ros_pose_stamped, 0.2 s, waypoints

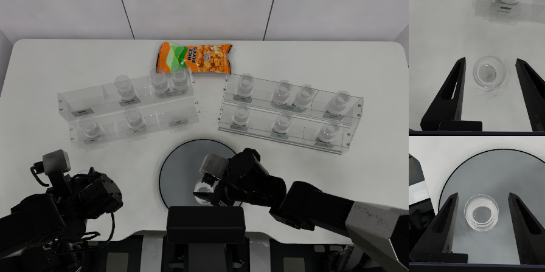R 171 11 121, 22 75 -63, 94 -34 -8, 53. L 184 291 117, 68 24 -69, 37 -93 3, 53. Camera 0 -1 865, 36 2 -93, 3 -100 -1
right_pose: {position: {x: 0.1710, y: 0.0109, z: 0.1210}, orientation: {x: -0.751, y: -0.501, z: -0.330, w: 0.277}}
right_gripper: {position: 0.0531}
left_pose: {position: {x: 0.1840, y: 0.2910, z: 0.1167}, orientation: {x: -0.903, y: -0.178, z: -0.387, w: 0.058}}
left_gripper: {position: 0.0527}

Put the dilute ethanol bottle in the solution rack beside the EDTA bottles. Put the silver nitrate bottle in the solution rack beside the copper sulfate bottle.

right_pose: {position: {x: 0.1663, y: 0.0087, z: 0.0907}, orientation: {x: -0.749, y: -0.512, z: -0.328, w: 0.262}}
left_pose: {position: {x: 0.1826, y: 0.2907, z: 0.0866}, orientation: {x: -0.906, y: -0.174, z: -0.381, w: 0.067}}
left_gripper: {position: 0.0530}
